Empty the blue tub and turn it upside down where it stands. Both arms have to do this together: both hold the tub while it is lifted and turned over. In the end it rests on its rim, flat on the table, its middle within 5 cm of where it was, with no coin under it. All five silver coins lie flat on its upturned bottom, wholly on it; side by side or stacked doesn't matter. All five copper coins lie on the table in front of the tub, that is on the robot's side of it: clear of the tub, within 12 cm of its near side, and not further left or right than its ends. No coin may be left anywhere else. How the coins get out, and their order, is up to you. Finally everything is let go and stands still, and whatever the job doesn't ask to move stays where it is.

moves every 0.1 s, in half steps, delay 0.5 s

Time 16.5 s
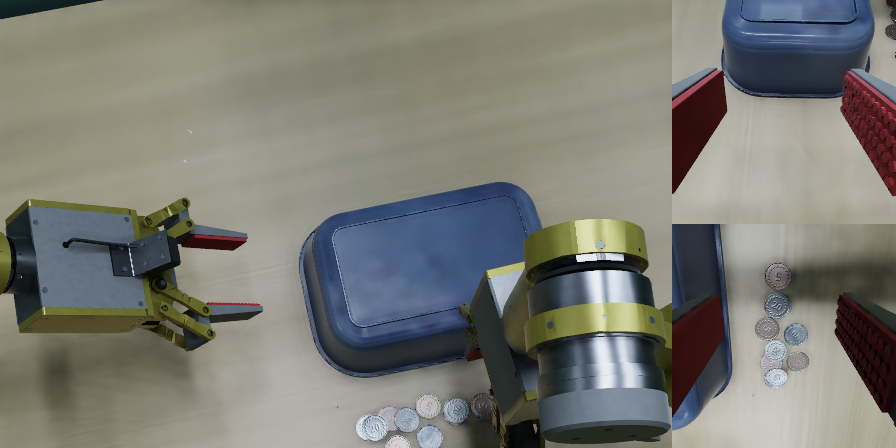C570 R534718292500600500524500403057e590676279 L482715318573566517523501403057e400679232

R421536488499514504500
R399546485499518504500
R407544484499518506500
R421538486498516510500
R460530495499506506500
R494526501
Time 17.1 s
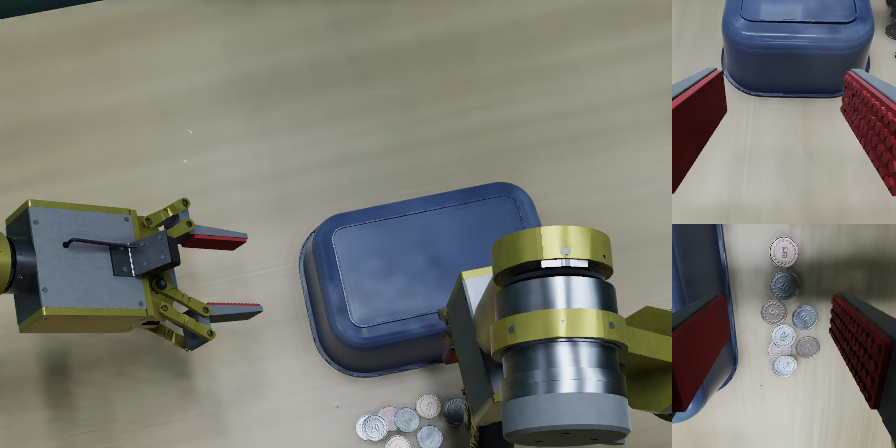C570 R524722292498600500517500401052e587675278 L482715318573566517523501403057e400679232

R502520500501500496500
R500512498502500492500
R498504500
hold
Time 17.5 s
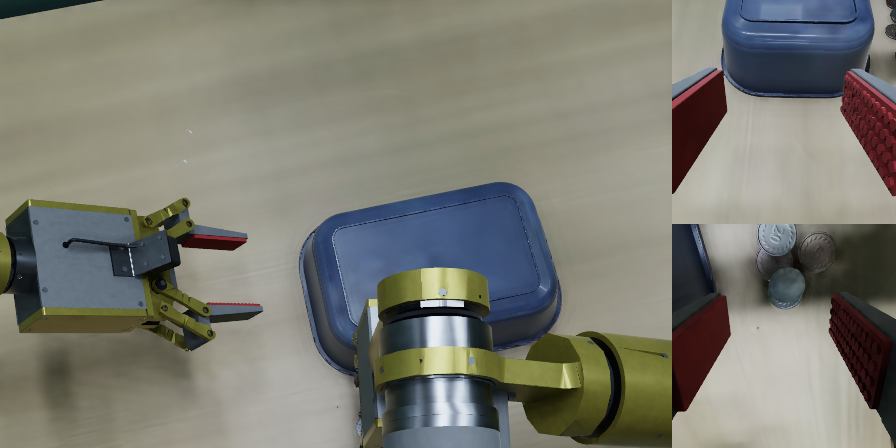C570 R508731289493600499506499400052e582673277 L482715318573566517523501403057e400679232

hold
hold
hold
R503510497500500500487
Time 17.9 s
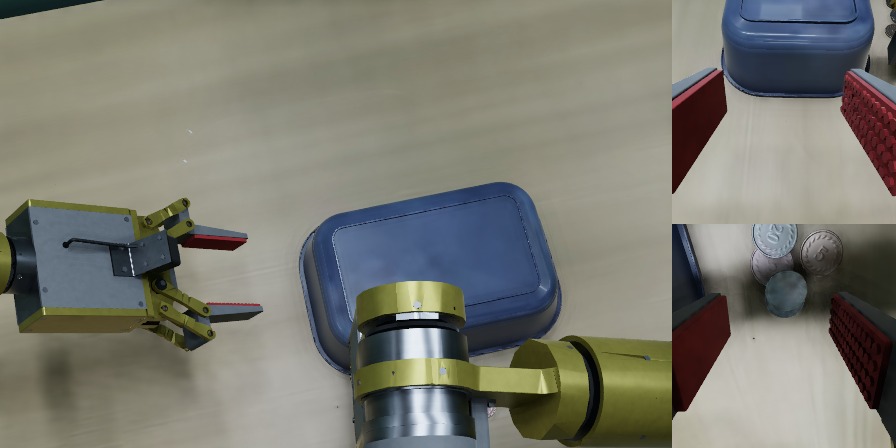C570 R508734289497600500507500400052e582672278 L482715318573567517523501403057e400679232

R504522493500500500487
R501524494500500500491
R503520497
R502516499
R500514500e496510483
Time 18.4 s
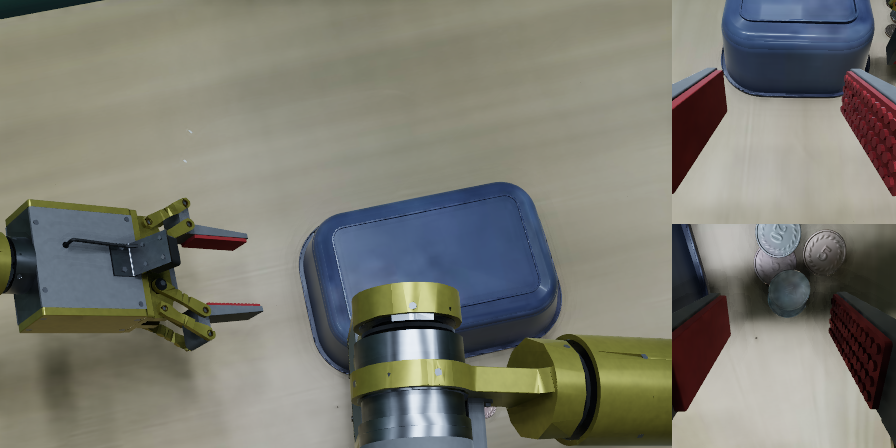C570 R508734289496600500507500400048e582672278 L482715318573567517523501403057e400679232

R500510500e494510480
R501506496
hold
hold
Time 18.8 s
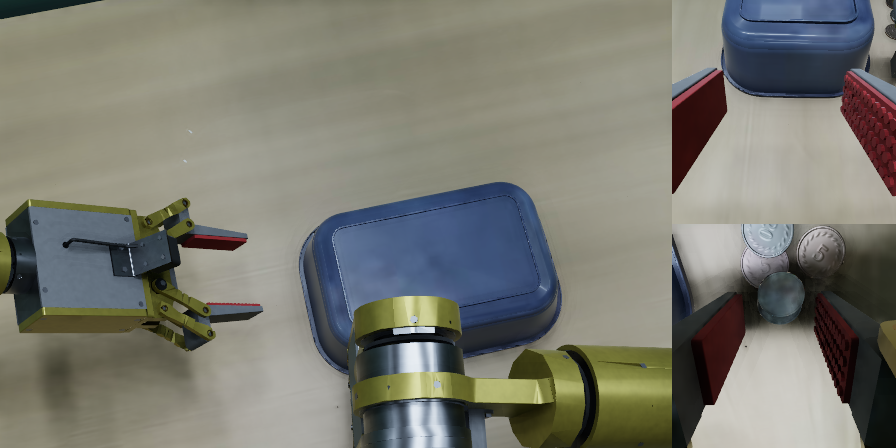C570 R508738288496600500507500400037e583673277 L482715318573567517523501403057e400679232

hold
hold
R500500500500502500482
R500496500500502500482
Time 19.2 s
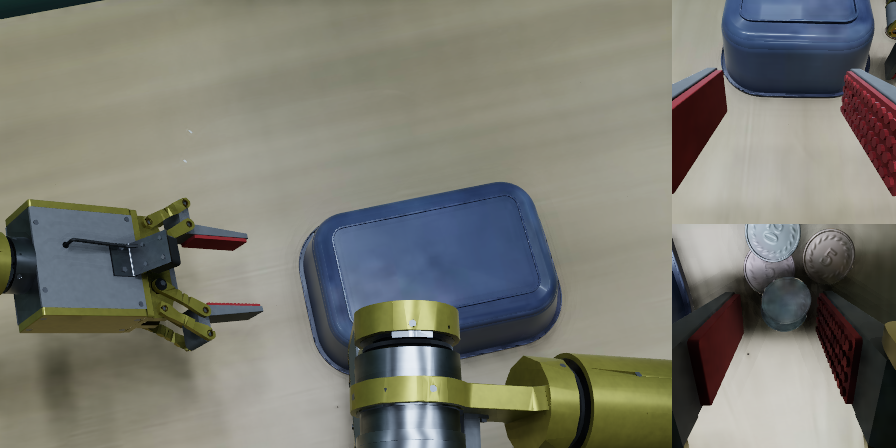C570 R508739289496600500507501400039e582674275 L482715318573567517523501403057e400679232

R501500494498502500487
R503498497
R500492500
R500486500
R500474500499500504500
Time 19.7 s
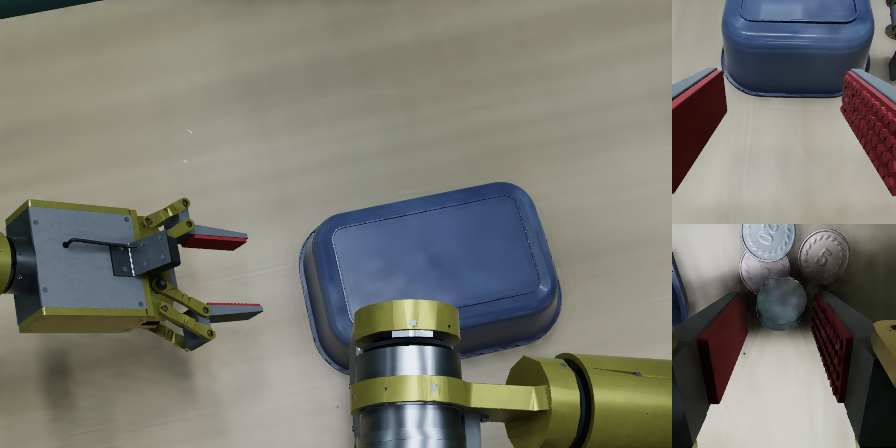C570 R508739288496600500507500400023e582674275 L482715318573567517523501403057e400679232

R500462500498500508500
R500460500
R500462502
R500480502
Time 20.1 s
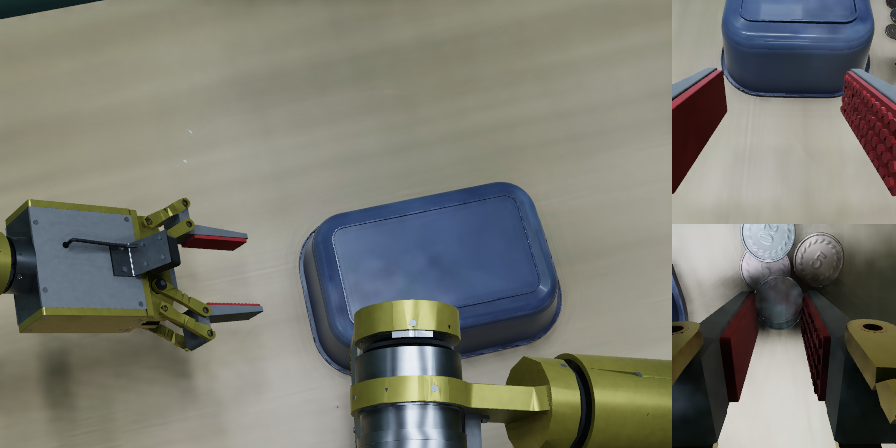C570 R509738288497600499507500400023e582674276 L482715318573567517523501403057e400679232

R498494500
hold
hold
R501468521506500499495
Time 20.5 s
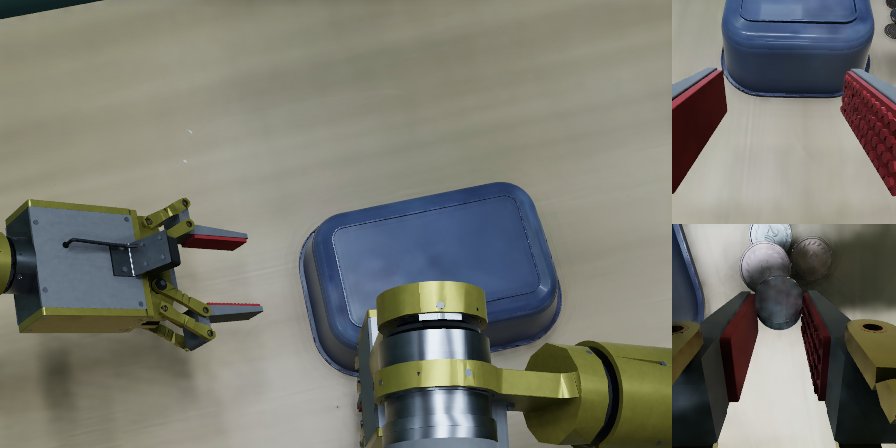C570 R509730288494600499507499400023e583674277 L482715318573567517523501403057e400679232

R501434541512500501506
R499440584526500504500
R500462615536500504500
R503492603532502503500
R501514582526502502500
